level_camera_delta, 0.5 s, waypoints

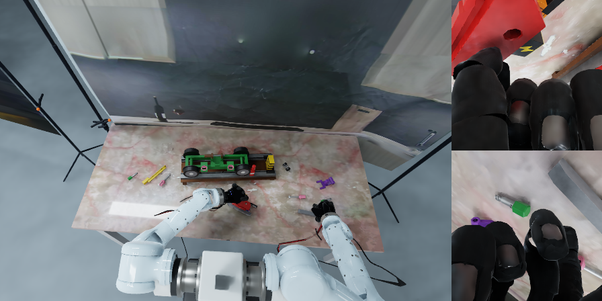R 464 1220 402, -1 100 0, -23 0 -97, 30, tips -32 -123 201, -8 -161 190, -7 -127 125, 12 -123 117, 18 -112 91. L 90 1222 470, 48 84 -24, 72 -23 65, 0, tips 8 140 202, 14 135 183, 4 121 123, 13 120 110, 29 119 94. Camera 1274, 0 84 54, 100 0 0

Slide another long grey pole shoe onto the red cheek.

R504541515500500500503t500500500i500500500m500500500 L496509495499501502500t500500500i500500500l500500500
